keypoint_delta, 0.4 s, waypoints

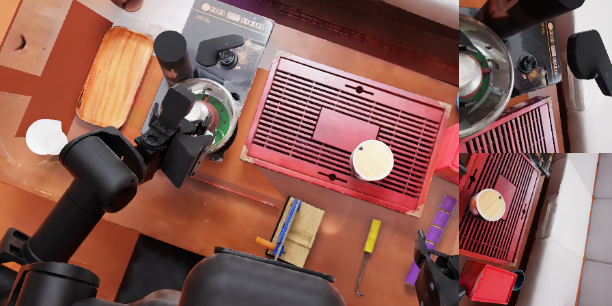R 390 948 19, -2 59 81, 100 0 3, 105. L -71 1084 258, 38 72 58, 84 0 -55, 51. Camera 1252, 0 99 16, 100 0 0

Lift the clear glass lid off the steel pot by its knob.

L478474492467498523535499479
